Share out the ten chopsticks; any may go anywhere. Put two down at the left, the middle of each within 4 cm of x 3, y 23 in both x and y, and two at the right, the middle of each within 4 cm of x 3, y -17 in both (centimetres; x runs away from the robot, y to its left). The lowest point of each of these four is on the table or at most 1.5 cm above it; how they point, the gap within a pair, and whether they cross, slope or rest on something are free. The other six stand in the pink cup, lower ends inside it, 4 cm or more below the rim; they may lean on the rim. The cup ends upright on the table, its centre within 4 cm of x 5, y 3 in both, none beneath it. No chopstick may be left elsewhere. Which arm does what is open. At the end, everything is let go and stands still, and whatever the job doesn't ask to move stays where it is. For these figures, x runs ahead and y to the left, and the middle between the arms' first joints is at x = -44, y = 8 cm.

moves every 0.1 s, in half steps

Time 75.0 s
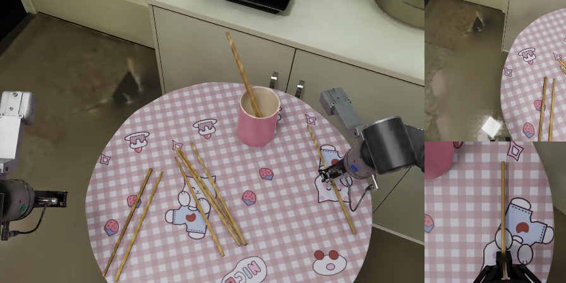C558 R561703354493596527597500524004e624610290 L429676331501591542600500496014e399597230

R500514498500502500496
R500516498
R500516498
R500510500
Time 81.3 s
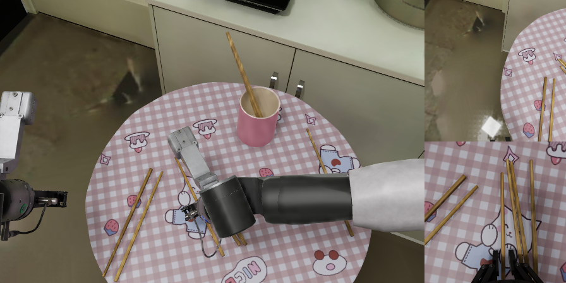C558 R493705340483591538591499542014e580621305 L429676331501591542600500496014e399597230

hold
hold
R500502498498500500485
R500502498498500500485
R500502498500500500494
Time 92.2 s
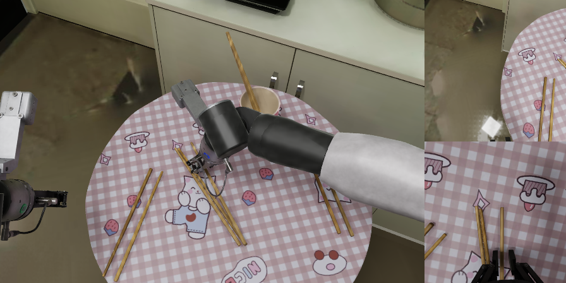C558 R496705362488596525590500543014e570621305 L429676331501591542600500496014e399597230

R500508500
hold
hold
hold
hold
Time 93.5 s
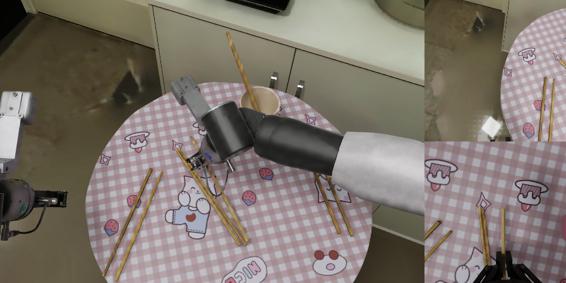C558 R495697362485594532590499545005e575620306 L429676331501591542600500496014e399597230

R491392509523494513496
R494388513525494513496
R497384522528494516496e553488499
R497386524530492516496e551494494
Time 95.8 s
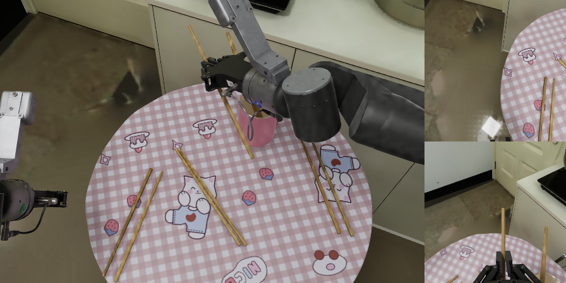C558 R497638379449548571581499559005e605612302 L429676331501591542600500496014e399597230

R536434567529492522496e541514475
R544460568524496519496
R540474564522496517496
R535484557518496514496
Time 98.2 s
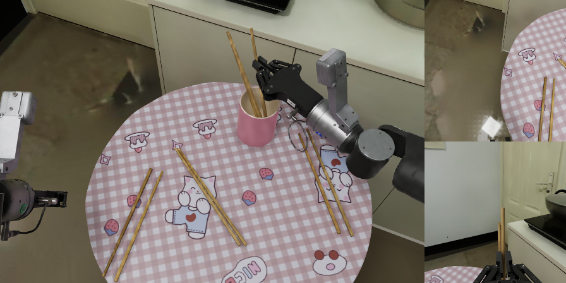C558 R520653390432496573573499568004e617629287 L429676331501591542600500496014e399597230

R500506498
R498506498
R498506498
R500506498
R500504498
hold
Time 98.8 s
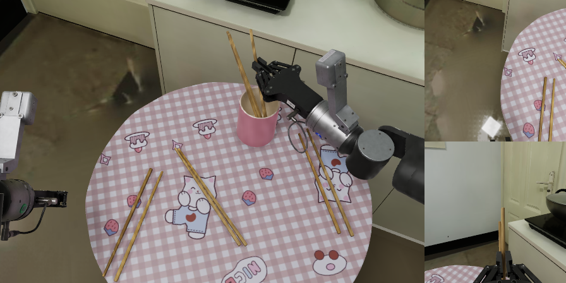C558 R519653390432496573573500568004e617629287 L429676331501591542600500496014e399597230

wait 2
R500502500500500500519
R502502498500500500519
R512498487500502500515
R521494476
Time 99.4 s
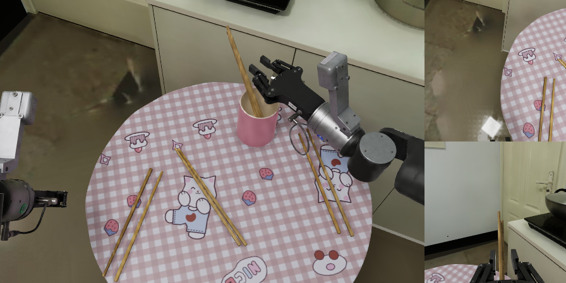C558 R521653388432496573574499568022e619628286 L429676331501591542600500496014e399597230

R523502459487502488500
R523512448476504479500
R499514447475504477500
R480524451475504477500
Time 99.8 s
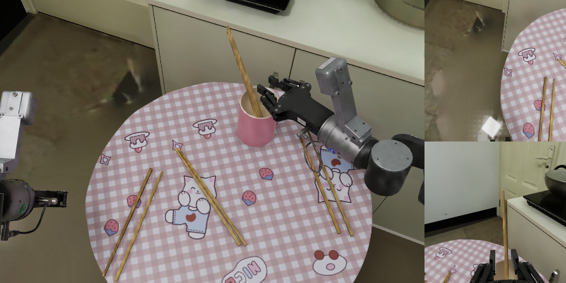C558 R523659379436519574576499565022e626623283 L429676331501591542600500496014e399597230

R462530453474504479500
R459532457474504479500
R467514474485500488500
R467514474485500488500e480516512
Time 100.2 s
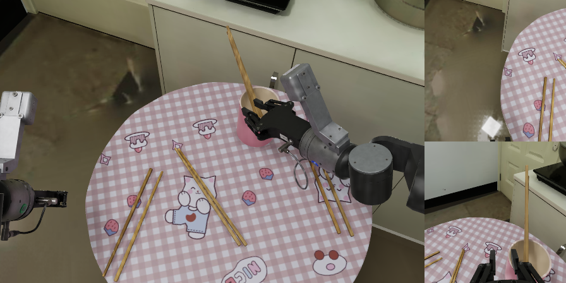C558 R517665372442539571577499563022e623622285 L429676331501591542600500496014e399597230

R468534468476506481500e467522518
R451536454472504480500
R449536455472502480500
R451530460474504481500
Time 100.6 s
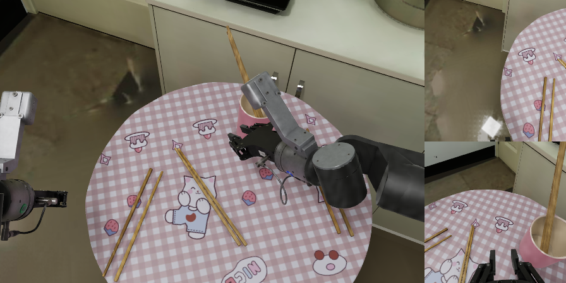C558 R510675363453562563580499560022e615626290 L429676331501591542600500496014e399597230

R452532462474504481500
R466514480485502490500
R468516480483502490500
R468534470474506483500
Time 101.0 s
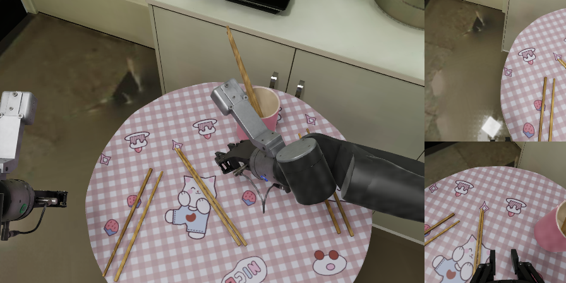C558 R504682356463577552582500558022e604629295 L429676331501591542600500496014e399597230

R454540462472504480500
R458538466474504481500e415522516
R474522485485502490500e447514507
R479526489485502492500
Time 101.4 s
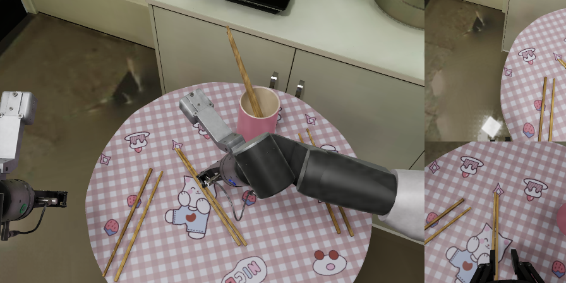C558 R498690350474588540583500556022e591632298 L429676331501591542600500496014e399597230

R489536489483504490500
R485530490485502490500
R491520495491502493500
R494516501493502495500
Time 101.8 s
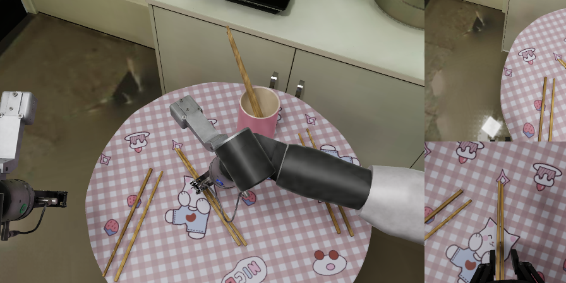C558 R496695349479592532584500555022e585633299 L429676331501591542600500496014e399597230

R496516499493502495500e482480514
R498514500493502495500e486476514
R499508504497500496500
R498506504
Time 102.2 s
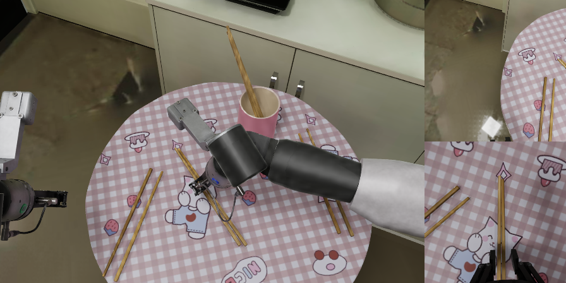C558 R496699348483595527584500554022e581630301 L429676331501591542600500496014e399597230

R496510499496500498500
R498512500494500497500e487484508
R498510500494500497500e489482511
R501500506
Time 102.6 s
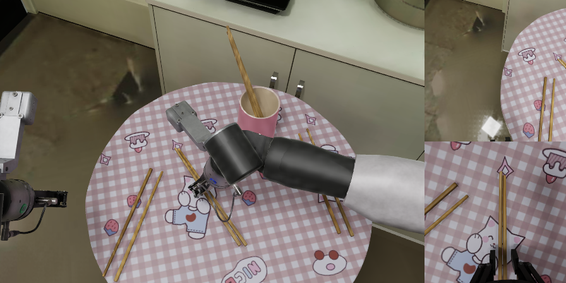C558 R496702348485596524584500554022e579628302 L429676331501591542600500496014e399597230

R498498504
hold
hold
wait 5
R500506500
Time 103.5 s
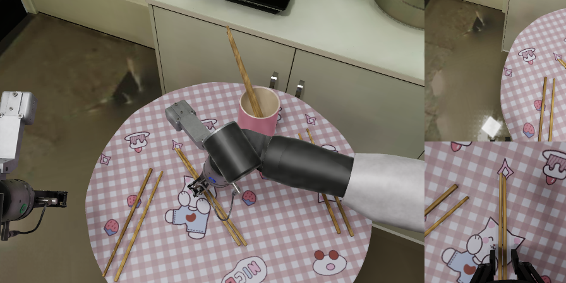C558 R496702348485596524584500554022e579628302 L429676331501591542600500496014e399597230

R500512500
R500516498
R501518496
R500518498
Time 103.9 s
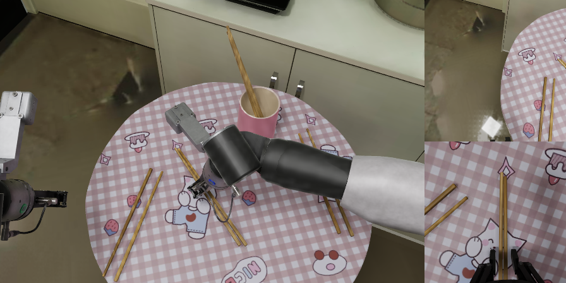C558 R496704348485596524584500554022e579628302 L429676331501591542600500496014e399597230

R502512498
R502506498
hold
hold
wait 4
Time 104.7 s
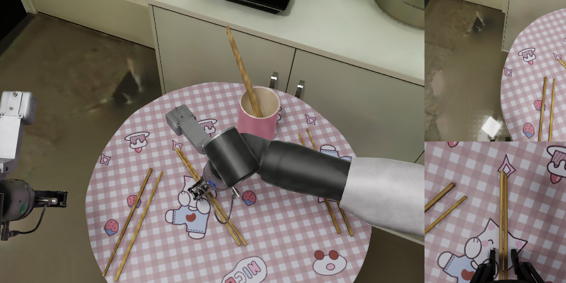C558 R496705348485596524584500554022e578629302 L429676331501591542600500496014e399597230

R500502500500502500477
R500502498500502500477
R502500498500500498488
R500500498500500500491
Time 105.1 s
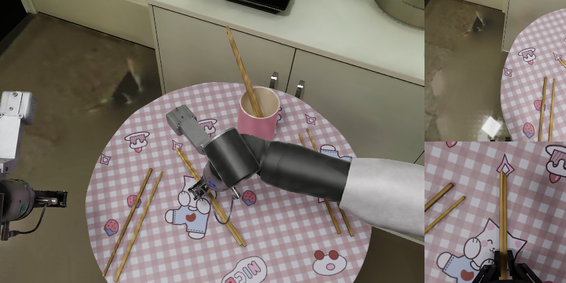C558 R496705348485596524585500553010e579629302 L429676331501591542600500496014e399597230

R498480498504500502491
R498460500507498505491
R497438506513498508491
R498426512517498510490
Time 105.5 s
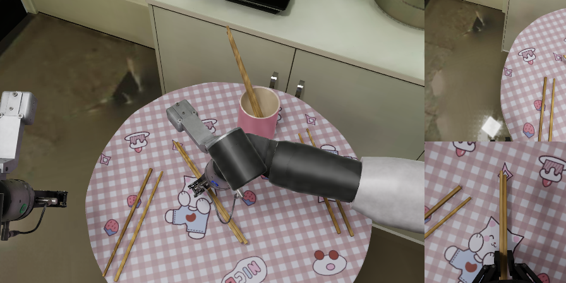C558 R496697348481594530584500555010e582628302 L429676331501591542600500496014e399597230

R499452506511498507490
R501482506
R501496504
R502496502
hold
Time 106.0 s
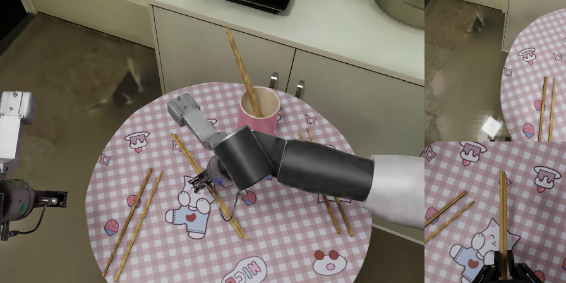C558 R496693348479592532583500555010e585627302 L429676331501591542600500496014e399597230

hold
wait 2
R499482504504500502490
R499464506507498505490
R500434514517498510490
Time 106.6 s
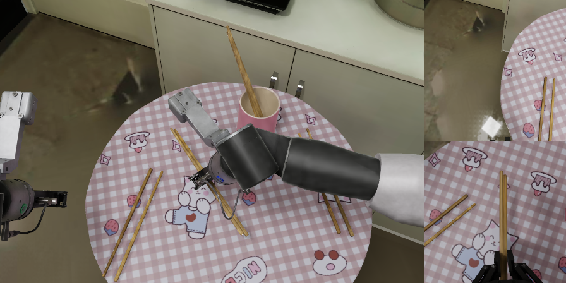C558 R495688349476590536583500555010e588626302 L429676331501591542600500496014e399597230

R503412521522496515490
R507398527526494519490
R510394535530494520490
R515402540530496520490
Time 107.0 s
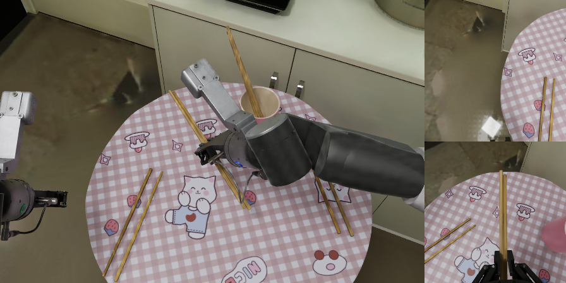C558 R497668356464577552581499558010e598622301 L429676331501591542600500496014e399597230

R515408542529496522490
R520416549529494522490
R524422553529494522490
R530430562528496522490e550500474
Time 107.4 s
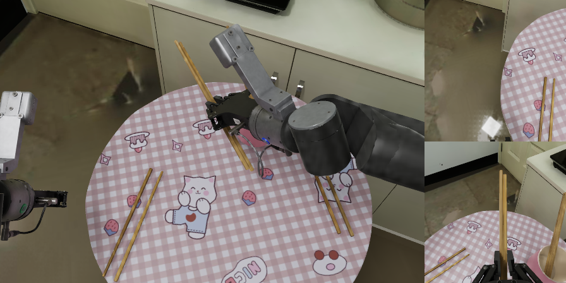C558 R500650366450557565579499562010e609619298 L429676331501591542600500496014e399597230

R532438567528496522490e542504473
R532460567522498519490
R532476565518498514490
R528478562516498514490
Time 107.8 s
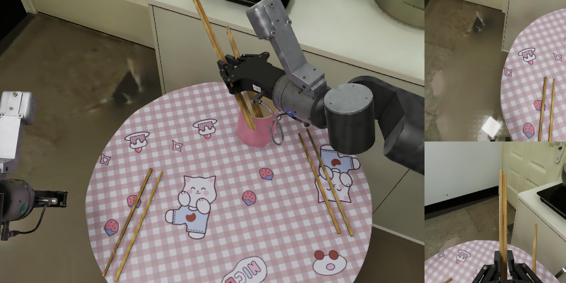C558 R505639379440537571577499564010e615619294 L429676331501591542600500496014e399597230

R532486563518498514490
R534492565518498516490
R533502557514498514490
R539526545518498514490
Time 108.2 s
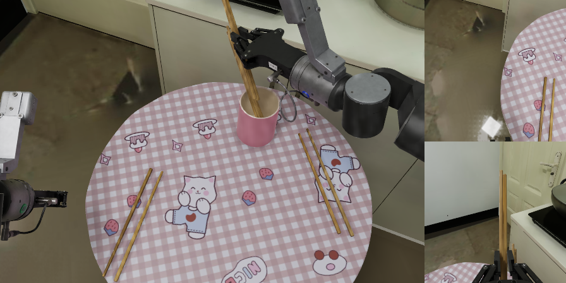C558 R510635391435518574575499566010e616621292 L429676331501591542600500496014e399597230

R546548534522498519490e503544476
R536554519511500509490e501536480
R523562495501500504490
R513556477505496507490
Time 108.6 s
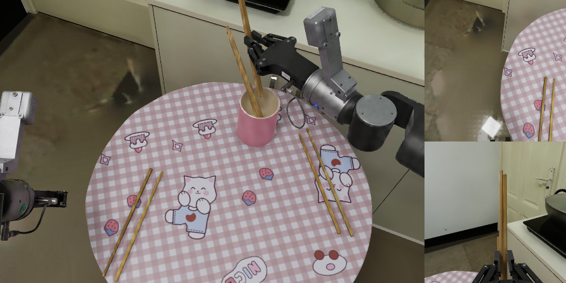C558 R516643394433505574574499567010e617626289 L429676331501591542600500496014e399597230

R521578474505498507490
R518558484
R512550487
R508540487502498502490
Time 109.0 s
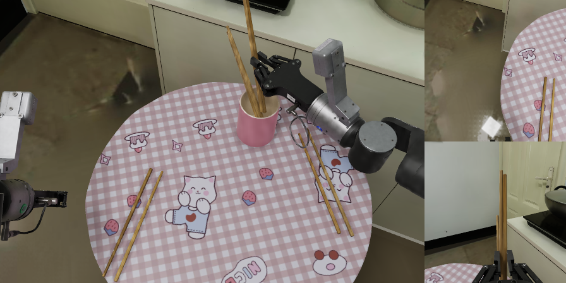C558 R520652391433501574574499567010e618630286 L429676331501591542600500496014e399597230

R510550485
R505542489
R503532490500500500490e495520489
R501526490e495520489
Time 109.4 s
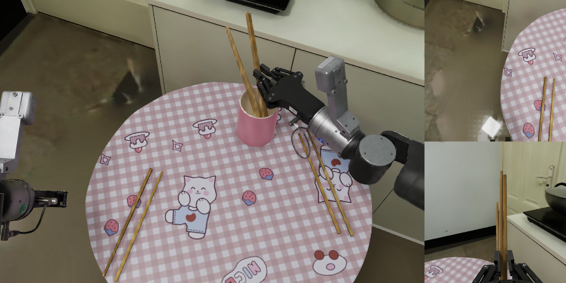C558 R521658389433500574574499567010e617633284 L429676331501591542600500496014e399597230

R503528492
R503522494
R501516496
R501516494500498500490
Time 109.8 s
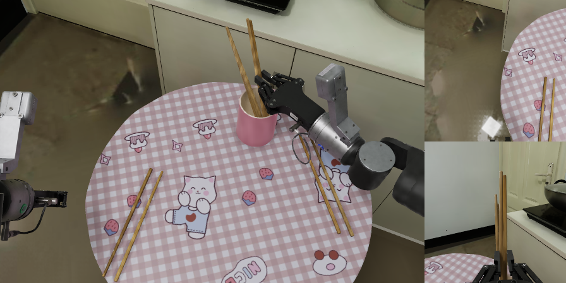C558 R522661388433500574574499567010e617634283 L429676331501591542600500496014e399597230

R501518492
R501522494
R499514496
R497512496
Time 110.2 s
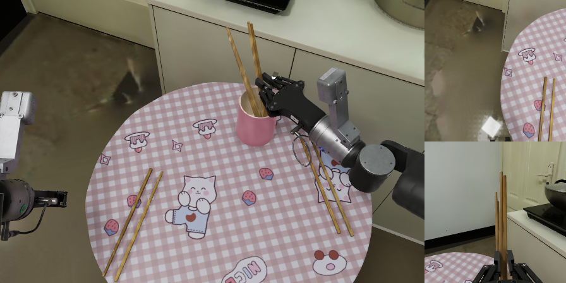C558 R522663388432499574574499568010e617635283 L429676331501591542600500496014e399597230

R497510496
R499510496
R499510496
R499510496
R498508498
R498504498
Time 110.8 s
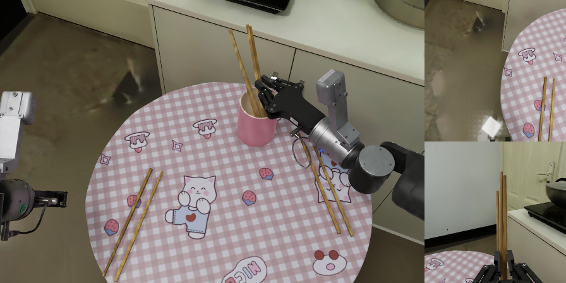C558 R522664387432500573573499568010e617635283 L429676331501591542600500496014e399597230

hold
hold
R500500498502500500514
R500500498502500500513
